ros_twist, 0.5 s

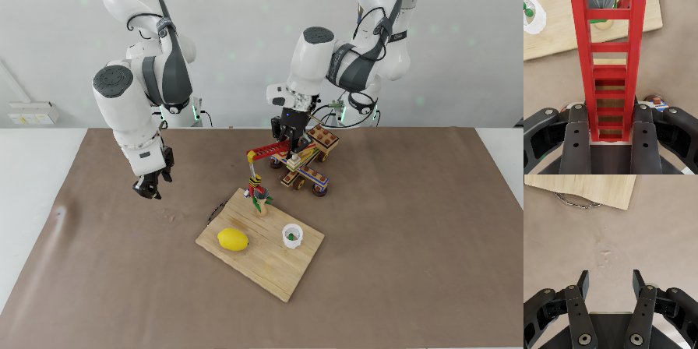R 590 -306 219, 0 0 -100, 94 -34 0, 56. L 458 30 207, 17 -15 -97, -72 -69 -1, 32. Camera 1043 -50 897, -59 1 -81, 1 100 1

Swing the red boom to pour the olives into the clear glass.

right_twist: {linear: {x: 0.000, y: 0.000, z: 0.000}, angular: {x: 0.00, y: 0.00, z: 0.00}}
right_gripper: {position: 0.056}
left_twist: {linear: {x: 0.004, y: -0.004, z: -0.004}, angular: {x: 0.03, y: 0.02, z: 0.01}}
left_gripper: {position: 0.000}
